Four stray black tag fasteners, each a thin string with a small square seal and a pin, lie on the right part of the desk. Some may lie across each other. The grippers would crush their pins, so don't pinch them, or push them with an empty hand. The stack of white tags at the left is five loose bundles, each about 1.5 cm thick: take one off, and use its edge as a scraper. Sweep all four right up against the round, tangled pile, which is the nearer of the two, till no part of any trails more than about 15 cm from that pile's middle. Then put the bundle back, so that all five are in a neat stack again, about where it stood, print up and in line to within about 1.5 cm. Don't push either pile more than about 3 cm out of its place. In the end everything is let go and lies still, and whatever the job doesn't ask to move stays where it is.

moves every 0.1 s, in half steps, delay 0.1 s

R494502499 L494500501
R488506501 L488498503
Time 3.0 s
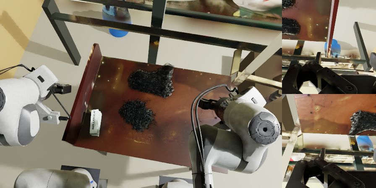C569 R567688319504587548400499510087e537645171 L416689336507587549401502510088e413644184

R459516501494498499500 L473496506
R433526502490498500500 L459494511
R392542503484498501500 L440490517
R364554503480498502500 L425484522
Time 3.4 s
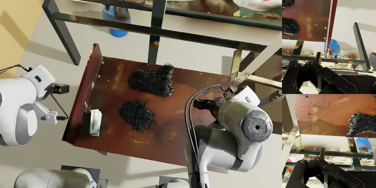C569 R560691319504589546400500508087e538644172 L412689336507587548401503510088e413644185

R345562500476498503493 L412480527
R338566500474498502493 L405478533
R336568500474498502491 L401478533
R334568501472498502500 L397480536
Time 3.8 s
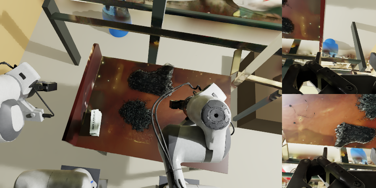C569 R536701319503593536400501506080e539640177 L400687338508587549401504510088e412641188

R333564505472500502495 L401480535
R332560509472500502500 L405482535
R331560512472498502495 L417482532
R327562514472498504500 L425484530
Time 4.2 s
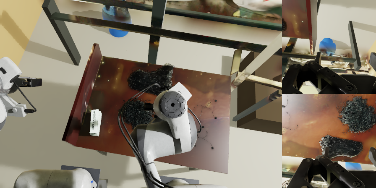C569 R513711318503597525400502504075e539631188 L387686341508587549401504510088e411637193

R326562517470498504494 L442486525
R322564520472498504500 L458486521
R319564522472498504495 L473488516
R316566521473500506500 L484490514
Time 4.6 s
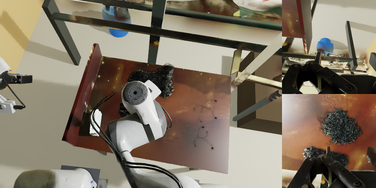C569 R489720318503599512400503501069e536623206 L380685343507587548400503509088e410634196

R317568523471500506494 L490490510
R321568526472500504500 L492492510
R335574531472498504494 L491490508
R343580531472498504500 L491490508
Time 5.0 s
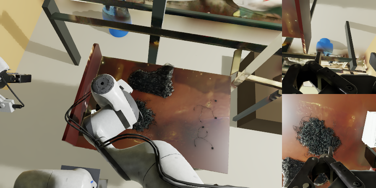C569 R465730318502600500400502499062e532620231 L380685344507587548400503509088e410634197

R362584534478500505500 L493492508
R378588532484502503500 L497494507
R400584530491504504500 L501498506
R415578522495504503500 L501500504
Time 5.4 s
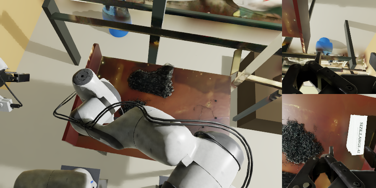C569 R448743321501600491400501498060e529623256 L379684344507587549401502510088e409633197

R437560520
R455542518
R473522518
R483508518
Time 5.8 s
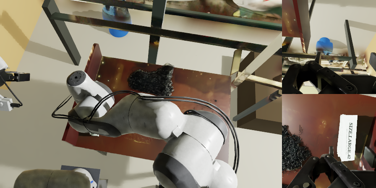C569 R441752321500599488400500498060e526629268 L379684345507587549401502511088e409633198

R491498516
R495494515
R497494513
R497496513
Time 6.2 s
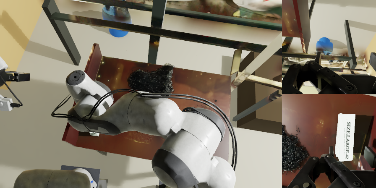C569 R440752322500599488400499499060e526630270 L379684345507587549401502511088e409633198

R498498511
R499498506
hold
hold
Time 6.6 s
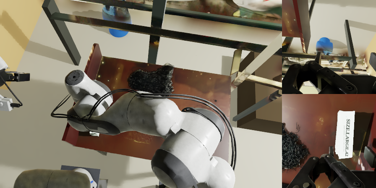C569 R440752323500599490400500499060e525630270 L379684345507587549401502511088e409633198

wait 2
R496528491
R493554485
R492560481
R493568479
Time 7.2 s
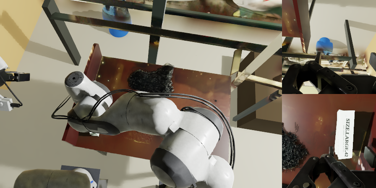C569 R439756322500600491400500499060e524631272 L379684345507587549401502511088e409633198

R496562482
R499554486
R499544488
R500536492
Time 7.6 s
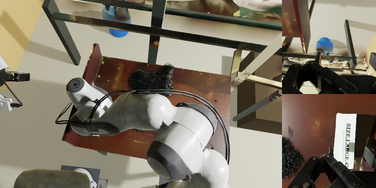C569 R438764320500599490400500499060e522634275 L379684345507587549401502511088e409633198

R503528493
R503526495
R503524495
R505524495
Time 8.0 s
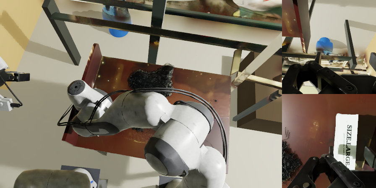C569 R437768320500599490400500499060e521636277 L379684345507587549401502511088e409633198

R505524495
R505518495
R503512493
R503506493
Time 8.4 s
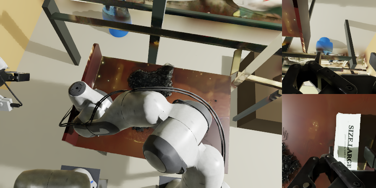C569 R437771320500599490400500499060e521637278 L379684345507587549401502510088e409633198

R503504495
R503502495
R505502497
R505502495
R505502497
R503500497
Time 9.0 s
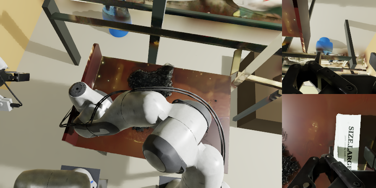C569 R437771320500599490400500499060e521637279 L379684345507587549401502510088e409633198

hold
hold
hold
hold
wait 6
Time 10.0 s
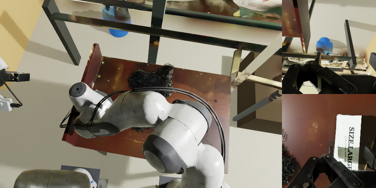C569 R438771320500600490400500499060e521637278 L379684345507587549401502510088e409633198

hold
hold
R502500500500500500460
R500500500500500500460
R500500500500500500460
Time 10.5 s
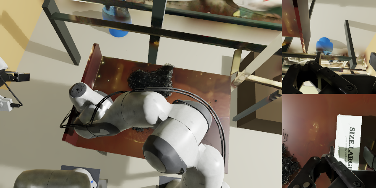C569 R438771319500600490400500499048e521636278 L379684345507587549401502510088e409633198

R500500500500500500460
R500500500500500500463
R500500500500500500465
R500500500500500500465
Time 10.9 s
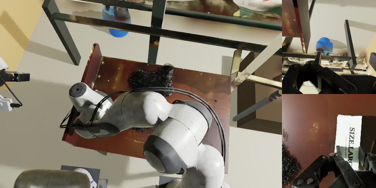C569 R438771319500600490400500499035e521636278 L379684345507587549401502510088e409633198

R500500500500500500465
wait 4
R500490500
R500478500
R504450501
R508426500
R545422501
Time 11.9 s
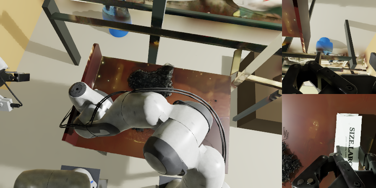C569 R438768321499600492400499500035e522634276 L379684345507587549401502510088e409633197

R582426501495496497490
R630452505493494497490
R661476509493494497490
R678492509493494497490
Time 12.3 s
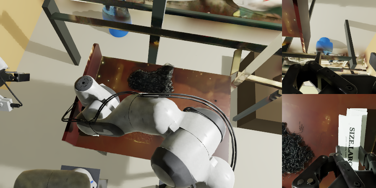C569 R452760324500600492400500500035e527628268 L379684345507587549401502510088e409633197

R678500509496494499490
R672500512498492502490
R667500516501492504490
R667500518501492504490
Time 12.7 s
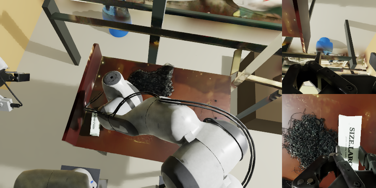C569 R480761328503599490400502499035e534624260 L379684345507587549401502510088e409633197

R665500518501494504490
R662500521501494504490
R660500523501494504490
R658502523501492504490
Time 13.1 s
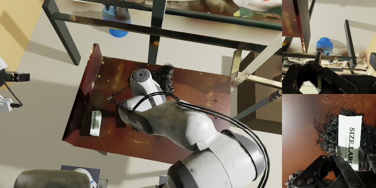C569 R507763331503599490400503498035e538621255 L379684345507587549401502510088e409633197

R657502526501492504490
R657504528501492504490
R660504529501492504490
R662506531500490502490
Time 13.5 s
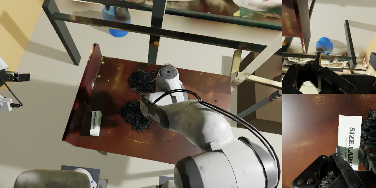C569 R532763335503599490400502498035e542621254 L379684345507587549401502510088e409633197

R662508533500490502490
R661512537500490502490
R660514542500490502490
R663518547498490502490
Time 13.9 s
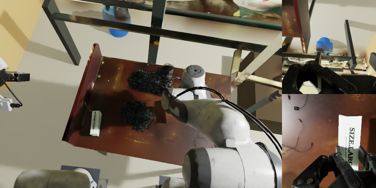C569 R558763337504599491400503496035e548621255 L379684345507587549401502510088e409633197

R664520551498490502490
R667522554498490502490
R669524554498490502490
R669526554497490503490
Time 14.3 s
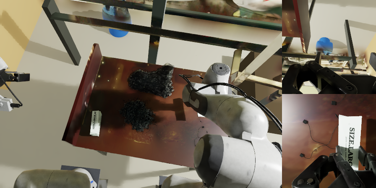C569 R583764341504600491400504495035e556624260 L379684345507587549401502510088e409633197

R669526552497490503490
R656532549497490503490
R642538543495492503490
R611550534493492504490
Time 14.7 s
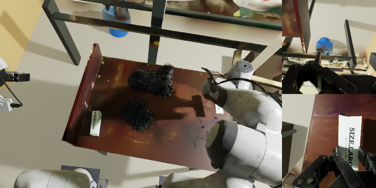C569 R608766346505600493400504494035e564628267 L379684345507587549401502510088e409633197

R589558526493492504490
R559558520493492504490
R540552516495492503490
R524538515497492503490
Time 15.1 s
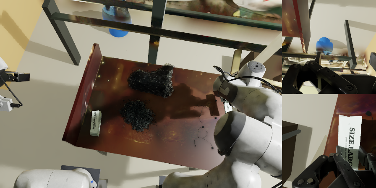C569 R618773347504600491400504493035e570633272 L379684345507587549401502510088e409633197

R515524515497494503490
R512516516498494502490
R511512514498494502490
R509510512498494502490
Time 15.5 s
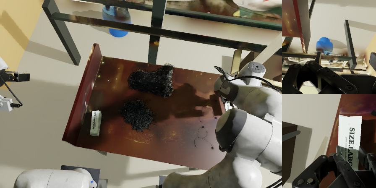C569 R619774348504599491400503493035e572635274 L379684345507587549401502510088e409633197

R508512510498494502490
R508512509498494502490
R504510507
R501506504
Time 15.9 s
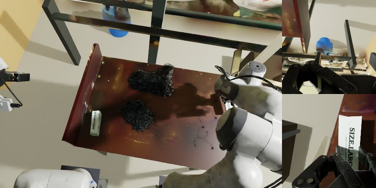C569 R620776349504599491400503491035e573636275 L379684345507587549401502510088e409633197

hold
R496496499
R495494497
R495494497
